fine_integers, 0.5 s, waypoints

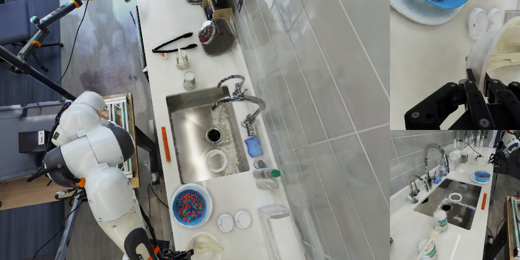R 358 -619 325, 69 -2 -73, 73 1 69, 14. Camera 433 -297 1244, 4 24 -97, 99 -16 0
35803,-61874,32511,17707,17718,6880,1406

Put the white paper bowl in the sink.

36374,-58932,35875,16728,19189,7570,1405
